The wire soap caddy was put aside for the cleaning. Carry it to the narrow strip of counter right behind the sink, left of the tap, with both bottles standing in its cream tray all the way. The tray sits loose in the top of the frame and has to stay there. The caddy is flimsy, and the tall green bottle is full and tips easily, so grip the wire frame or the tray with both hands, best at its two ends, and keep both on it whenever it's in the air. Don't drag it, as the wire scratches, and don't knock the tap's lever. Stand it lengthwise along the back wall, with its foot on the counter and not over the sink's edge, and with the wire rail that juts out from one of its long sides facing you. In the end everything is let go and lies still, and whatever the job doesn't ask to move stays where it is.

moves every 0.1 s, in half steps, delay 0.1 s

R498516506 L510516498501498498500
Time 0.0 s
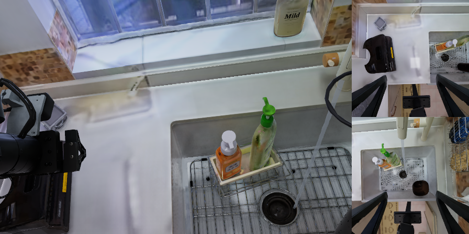C552 R574614325499590544600502499098 L427613323500589546600499502098

R494532510500498503500 L520532496501498496500
R491546516502496504492 L535548493504496493493
R487550518503494505492 L546550490508492491493
R484536512506494505500 L540538487508492491500
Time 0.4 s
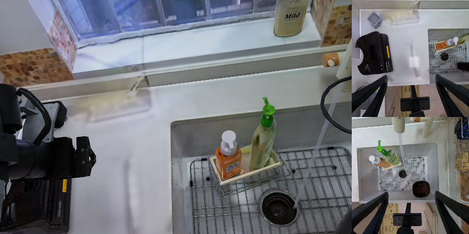C552 R574624328498591541600503499091 L432622323503589545600496500092

R479534511506494505494 L539540489506488490494
R478536516508492507494 L541544496506488490494
R478546516508492507500 L548556494505488488500
R482530511506494508500 L531534495504488493500
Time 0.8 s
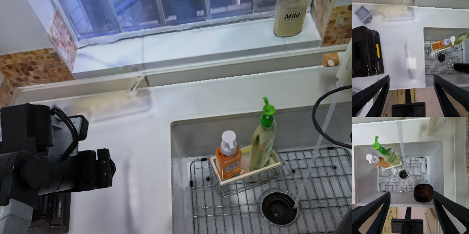C552 R572633330495591541600504502086 L440632322507588547600491502087

R481530510505494507493 L531534495504486493494
R481532518509494508493 L537538503508486491494
R479548518506492508500 L548552500506486490500
R482532511505494507500 L531536498504486493500
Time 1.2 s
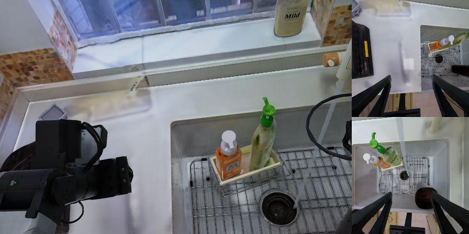C552 R571641333492590542600507504079 L447641322509587548599488504082

R481534513505494507494 L531534501504486493494
R483542520505494507494 L537536506508486491494
R480556520502492510500 L549550505506486490500
R482542514501494508500 L531534501504486493500
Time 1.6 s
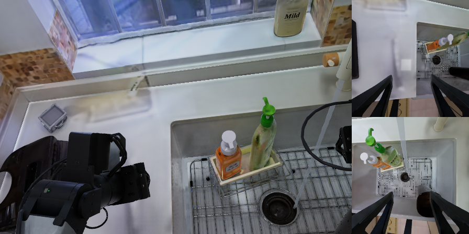C552 R570649335490589544599509506074 L455649323511586550598484506076

R480544514499492507493 L529534504502484491493
R480546520502492507493 L536542510505486491493
R480560523501492508500 L547558510504486490500
R484546512499494507500 L531546504498488493500
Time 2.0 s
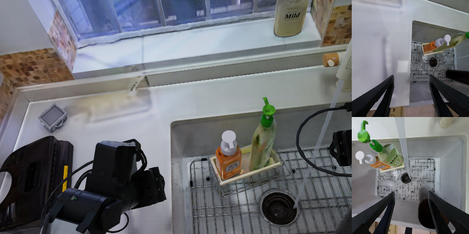C552 R568658338487589544599511508068 L462657324514584553597479508070

R481544513501492508493 L529546507498486493494
R480546520503492508493 L538546515504486493494
R477560523502492510500 L548560512502486491500
R479546511499492507500 L529548504500486494500
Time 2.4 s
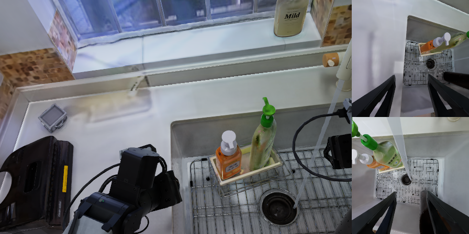C552 R567666341484588544599513510062 L470665326516582554596474510064

R479546511499492507494 L527546508500486494494
R479548521503492508494 L535548518502486491494
R477562523501490508500 L544560517502488491500
R474570517496490510493 L543568511499486492493
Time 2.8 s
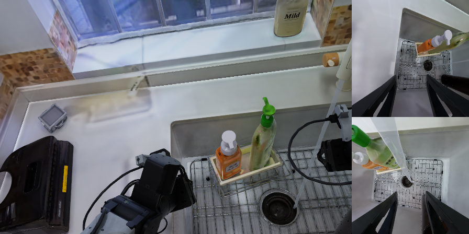C552 R565675344481588543598515512056 L477674328518581556594470513059

R474568520499490510493 L542568513499486492493
R476564521502490510500 L539564513499486492500
R476566519499490510493 L536566516501486490494
R473568519499488510493 L538566517501486490494
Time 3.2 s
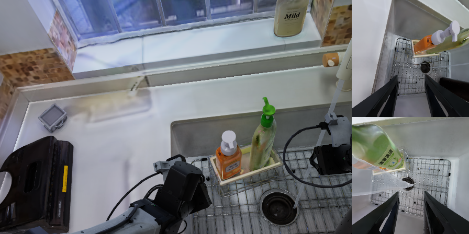C552 R563687347477587543597519515047 L486684331521579558592464516050

R473564519499488510500 L535568515499486492500
R473562519501488511493 L534570516501486490492
R473560522502490510493 L536566523505486488492
R473558524502490510500 L533566526504486490500
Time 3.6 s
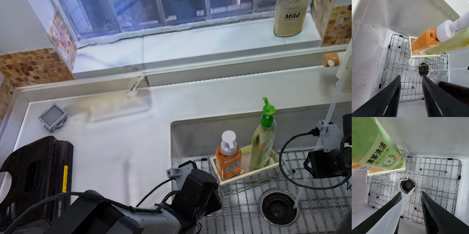C552 R561699350472587541596522518038 L492697334523577559589459519040

R477536517502490507500 L523540520501488493500
R480524523505492507494 L522528527505488491493
R482512535509492508494 L526518534511490488493
R482516535508492507500 L526528531506490490500
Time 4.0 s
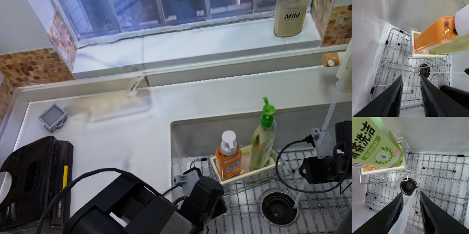C552 R559707350469587539595525519032 L495705335524576561587455522034

R482514535508492507500 L518530521504492493500
R485504538509492505500 L519518524507492492500
R485500538510494504500 L517510523507494492500
R487498536512494505500 L516508522505494494500
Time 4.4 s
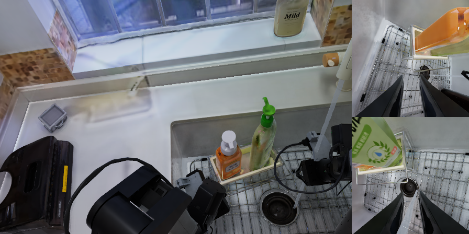C552 R557711351468587537594526520032 L496711336524575561585453524034

R488498535510494504500 L514508520505494494500
R489500533509494505500 L513508522505494494500
R488498535509494505500 L513510522505494494500
R488496535509494505500 L511508521505494494500
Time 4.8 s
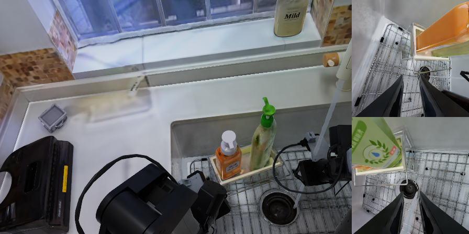C552 R557713352467587537594527521032 L497714337525575562584452525034

R489492533510494504500 L510502519505496494500
R491490532510494504500 L510498516505496497500
R491488529510496504500 L510494516505496497500
R491488529509496502500 L510494516504496498500
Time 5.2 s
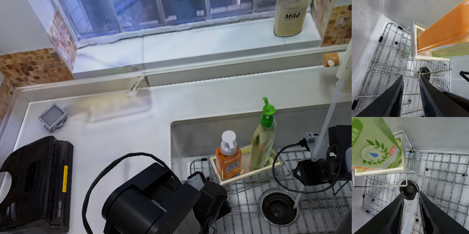C552 R557714352466586538594527521032 L497715337525574562583451525034

R492488527509496502500 L510494516505496497500
R490488526507496504500 L510494516505496497500
R493488526507496504500 L508494515504496498500
R492488527507496504500 L508494515
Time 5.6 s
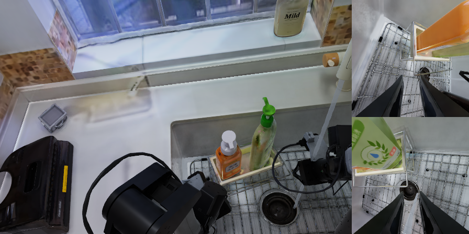C552 R556714353466586538594527522032 L497715338525574563583450525034

R493488526509496502500 L508494515
R493488526509496502500 L508494515
R493488526507496504500 L508494515
R493488526507496504500 L508494515
R493488526507496504500 L508494515
R493488526509496502500 L505496510
R493488526509496502500 L502502504
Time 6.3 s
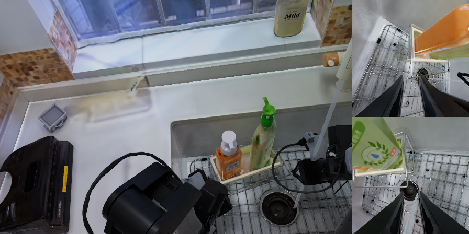C552 R556714353466586538594528522032 L498714339525572564582449525034

R493492520506496502500
R494492519506496502500
R494492519506496502500
R494492516504496501500
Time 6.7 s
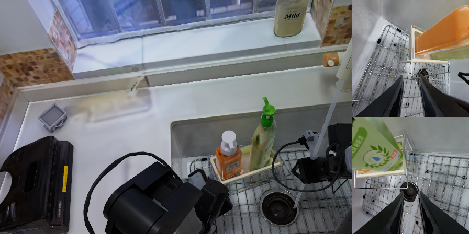C552 R556713354465585539593528523032 L498714339525573564582449525034

R494492516
R494494516
R495494514
R495494514
R495494514
R495494514
R497494513
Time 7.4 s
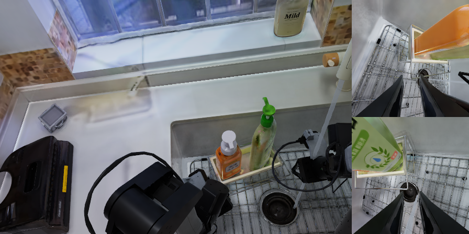C552 R556713355465585539593528523032 L498714340525572564582449525034

R495496509
R495498506
R495498506
R495498506
R495498506
R496498505
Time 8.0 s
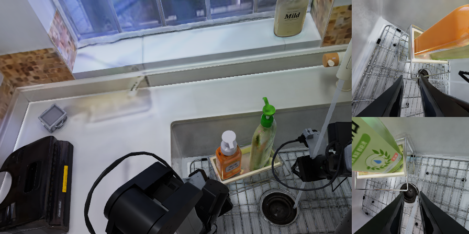C552 R556713355465585540593528524032 L498714340525572564582449525033

R499498504
R500498503
hold
hold
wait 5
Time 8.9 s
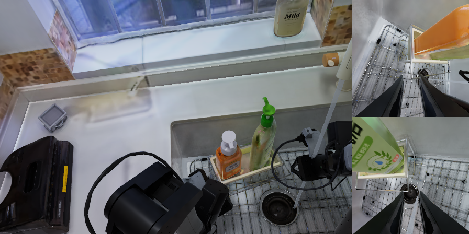C552 R555713356464584540593528525032 L498714340525572564582449525033

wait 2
R492508501503502500500 L502504504
R482518503504502498500 L505510507
R475530504504502495500 L508518515
R474540499501504496500 L508520518
R483540495500506494500 L507518519
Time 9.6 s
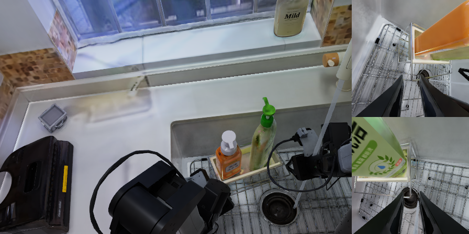C552 R551715359464582543592526529032 L499717341524573564583450526033

R493536496498508493500 L505514518
R497530497498508493500 L505512515
R500524500500508494500 L504508514
R500520506502506494500 L502508513
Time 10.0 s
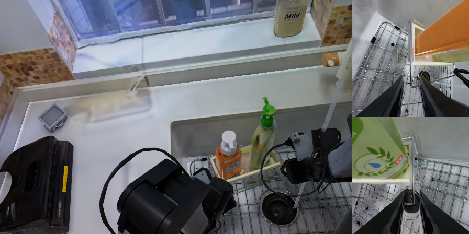C552 R549720359465583544593524528032 L501720343524573564583450526033

R502514507501506496500 L501504511
R502514507501506496500 L501506511501500498500
R501512511504506495500 L501506514
R499512513504506495500 L500506516
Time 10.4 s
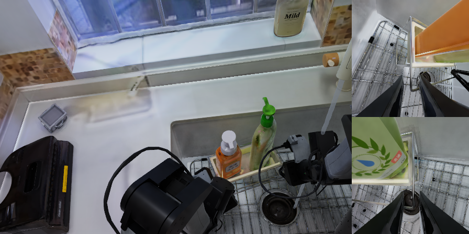C552 R549722359466583545593523528032 L502721344524573564583450526033

R501508508501506496500 L498502511
R505506504501506496500 L496498510
R506504502501506496500 L495498509
R507504501500506497500 L495498509
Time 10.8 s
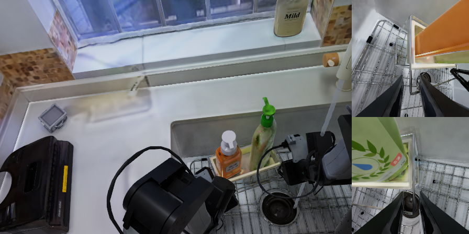C552 R548723360466583545593522528032 L502722345524573564583450526033

R507504501500506497500 L493498508
R506504502500506497500 L495498506
R507502501500506497500 L493498508
R507504501500506497500 L493498508
R506504500500506497500 L493498508
R506504500500506497500 L495498506
R506502500500506497500 L495498506
R506504500500506497500 L495498506
